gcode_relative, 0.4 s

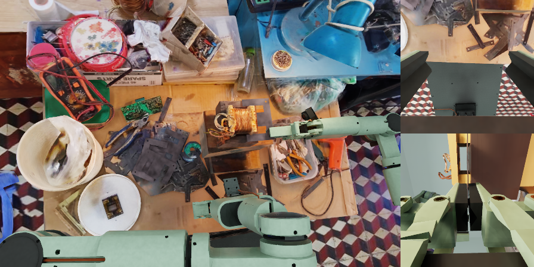R 516 -166 261, 5 100 0, -1 0 -100, 1. L 372 -15 258, 0 -2 -100, -3 -100 2, 74. Camera 440 129 907, 15 -17 -97, -15 -98 15

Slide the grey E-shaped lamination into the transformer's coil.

T1 G91 G1 X0.1 Y10.7 Z-0.4 A0.0 B0.0 C0.0 S0.0
T2 G91 G1 X6.4 Y8.7 Z-10.4 A-0.4 B0.0 C3.5 S75.4
